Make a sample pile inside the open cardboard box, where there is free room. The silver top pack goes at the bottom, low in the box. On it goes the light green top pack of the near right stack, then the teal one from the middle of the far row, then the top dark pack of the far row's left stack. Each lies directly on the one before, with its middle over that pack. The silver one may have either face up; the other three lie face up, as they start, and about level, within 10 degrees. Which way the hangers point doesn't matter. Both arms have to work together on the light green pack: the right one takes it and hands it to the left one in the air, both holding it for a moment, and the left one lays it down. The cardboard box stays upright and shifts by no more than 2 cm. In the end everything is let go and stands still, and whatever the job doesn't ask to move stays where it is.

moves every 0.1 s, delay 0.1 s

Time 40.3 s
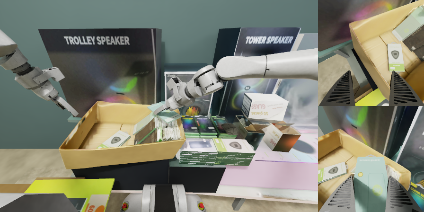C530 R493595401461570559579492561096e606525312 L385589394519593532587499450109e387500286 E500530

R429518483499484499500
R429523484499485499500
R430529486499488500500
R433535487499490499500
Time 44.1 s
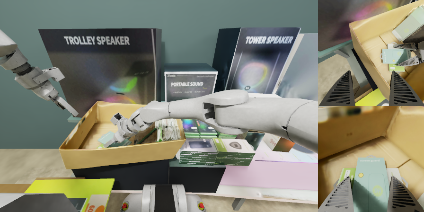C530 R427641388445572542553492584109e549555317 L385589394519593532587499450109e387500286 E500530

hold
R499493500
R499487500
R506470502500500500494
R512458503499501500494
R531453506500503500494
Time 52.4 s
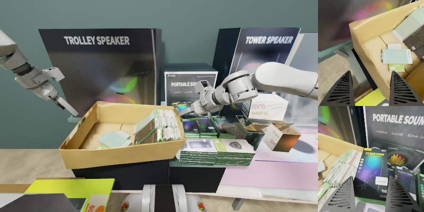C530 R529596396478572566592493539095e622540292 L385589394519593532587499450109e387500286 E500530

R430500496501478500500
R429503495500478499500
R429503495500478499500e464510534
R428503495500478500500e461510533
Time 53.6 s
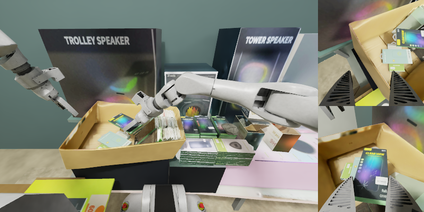C530 R454614388442572539549492587095e578552318 L385589394519593532587499450109e387500286 E500530

R447537490500495501500
R455532492500496501500
R473534494
R485536496
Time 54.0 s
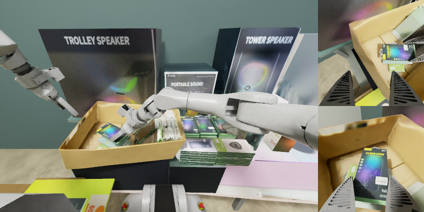C530 R435630384440572535543492590095e562558317 L385589394519593532587499450109e387500286 E500530

R495529498
R497520498
R498510499500499500516e496509494
R499505498500499500516e498507496
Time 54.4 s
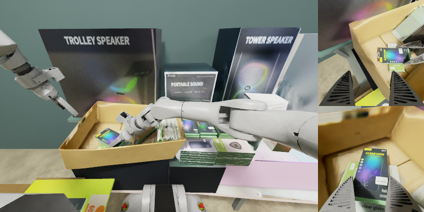C530 R434637384440572535543492590097e558561315 L385589394519593532587499450109e387500286 E500530

R500504497500500500511
R501504498
R501504499
R501503500
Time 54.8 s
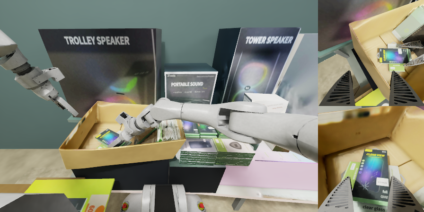C530 R433638384440572535543492590109e557563314 L385589394519593532587499450109e387500286 E500530

R501503500
R501502500
R501502500
R501503500
R501503500
R501503500
R501503500
R501502500
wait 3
R500496500
R500490500
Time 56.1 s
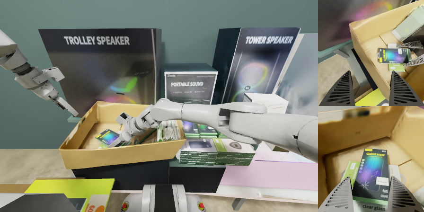C530 R434638384440572535543492590109e558562315 L385589394519593532587499450109e387500286 E500530

R503476499
R504464499
R515453495
R524447491
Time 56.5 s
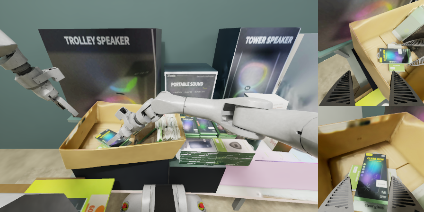C530 R435628382439571535543492590109e561559316 L385589394519593532587499450109e387500286 E500530

R530449490
R530454490e526489503
R525463492e519493501
R520475490
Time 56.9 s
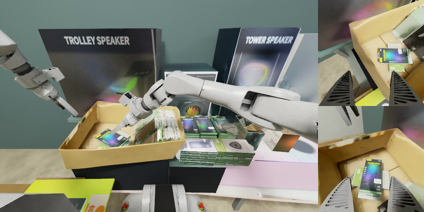C530 R446605379439571536543492590109e572554319 L385589394519593532587499450109e387500286 E500530

R513485492
R509488497
R504493498
R501497499
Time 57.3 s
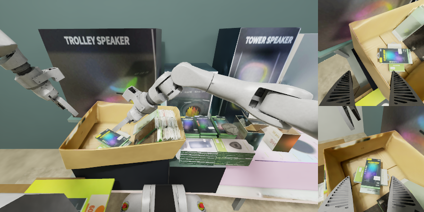C530 R450601377440571536543492590109e576552319 L385589394519593532587499450109e387500286 E500530

hold
hold
hold
hold
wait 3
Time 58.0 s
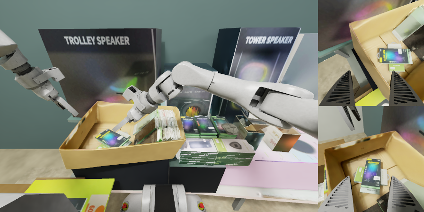C530 R450601377440572535543492590109e576552319 L385589394519593532587499450109e387500286 E500530

hold
hold
hold
hold
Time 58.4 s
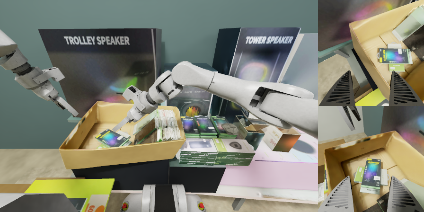C530 R450601376440572535543492590109e576552319 L385589394519593532587499450109e387500286 E500530

hold
hold
hold
hold
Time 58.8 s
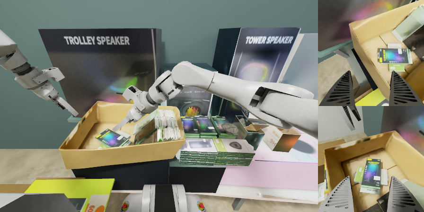C530 R450601376440572535543492590109e576552319 L385589394519593532587499450109e387500286 E500530

done
